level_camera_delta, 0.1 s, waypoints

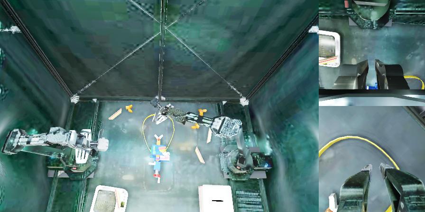R 22 1164 505, -30 91 30, 71 0 70, 9. L -315 955 230, 8 100 1, -1 -1 100, 10. Camera 1231, 2 90 44, 100 -2 0

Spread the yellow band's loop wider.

R507512507500500499501 L500500500500500499499
